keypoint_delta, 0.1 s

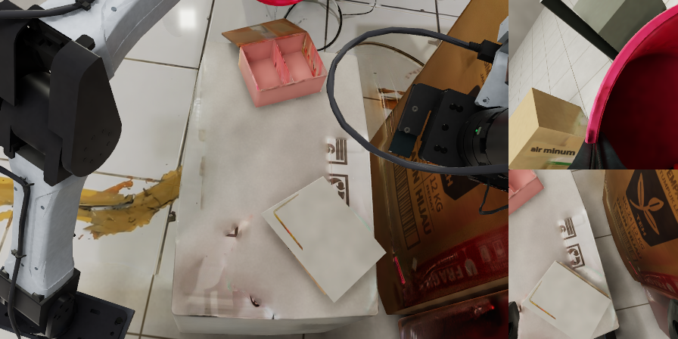R 249 397 221, 14 87 47, 95 1 -31, 98. L 43 402 622, 9 39 92, 65 68 -35, 3. Camera 1049, 9 91 41, 100 -10 0

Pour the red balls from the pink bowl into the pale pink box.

L519531471497466515508467509
